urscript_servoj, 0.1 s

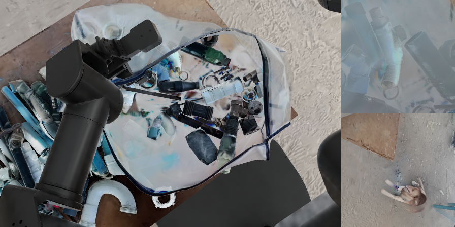R joints 23 -11 -31 -155 1 72 47, 366 -326 241, 78 24 -58, 28 -96 -2, 105. L joints -46 34 -65 -87 -3 32 -62, 449 77 40, -4 -42 -91, -99 11 0, 7. Camera 164 182 970, 17 -11 -98, -54 -84 0
servoj([0.4031, -0.1986, -0.5444, -2.7038, 0.0111, 1.2544, 0.8217]) # right
rq_move(0) # right
servoj([-0.8068, 0.5983, -1.1404, -1.5154, -0.0508, 0.5515, -1.0810]) # left
rq_move(238) # left

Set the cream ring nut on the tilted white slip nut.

servoj([-0.8091, 0.6113, -1.1352, -1.5455, -0.0493, 0.5693, -1.0903]) # left
rq_move(255) # left
